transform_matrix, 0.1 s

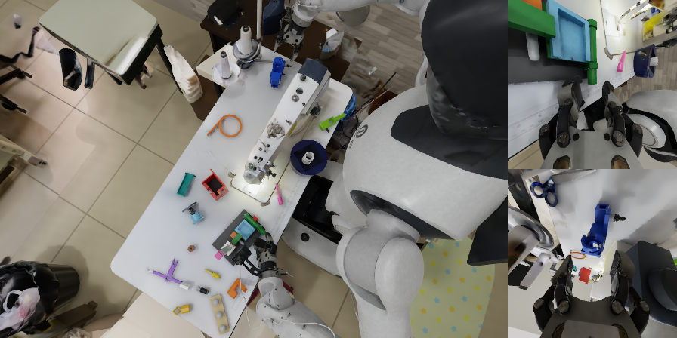R 479 -360 161, 18 32 -93, -94 -23 -26, 71. L 185 316 46, 47 -65 -60, -18 -74 65, 34. Camera 237 308 1017, 12 -21 -97, -87 -50 0
right matrix: 0.299 -0.938 0.175 0.479 -0.919 -0.234 0.318 -0.360 -0.257 -0.256 -0.932 0.161; gripper: 0.071
left matrix: 0.863 -0.181 0.471 0.185 0.198 -0.736 -0.647 0.316 0.464 0.652 -0.600 0.046; gripper: 0.034

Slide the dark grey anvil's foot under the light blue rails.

right matrix: 0.299 -0.938 0.175 0.479 -0.919 -0.234 0.317 -0.359 -0.257 -0.256 -0.932 0.161; gripper: 0.072
left matrix: 0.864 -0.179 0.470 0.169 0.197 -0.739 -0.645 0.331 0.462 0.650 -0.603 0.058
